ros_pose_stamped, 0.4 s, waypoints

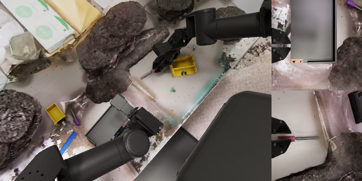R 397 -302 31, 10 44 -89, 97 -23 0, 14. L 289 -23 89, 25 2 -97, 9 -100 0, 8. Camera 178 68 946, 22 -23 -95, -72 -69 0
right_pose: {position: {x: 0.3972, y: -0.3016, z: 0.0306}, orientation: {x: -0.764, y: -0.601, z: -0.182, w: 0.147}}
right_gripper: {position: 0.0138}
left_pose: {position: {x: 0.2887, y: -0.0229, z: 0.0891}, orientation: {x: -0.991, y: -0.047, z: -0.128, w: 0.006}}
left_gripper: {position: 0.0081}

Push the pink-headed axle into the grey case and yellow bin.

right_pose: {position: {x: 0.3314, y: -0.1577, z: 0.0466}, orientation: {x: -0.653, y: -0.714, z: -0.167, w: 0.189}}
right_gripper: {position: 0.0000}
left_pose: {position: {x: 0.2884, y: -0.0229, z: 0.0890}, orientation: {x: -0.991, y: -0.047, z: -0.128, w: 0.005}}
left_gripper: {position: 0.0000}
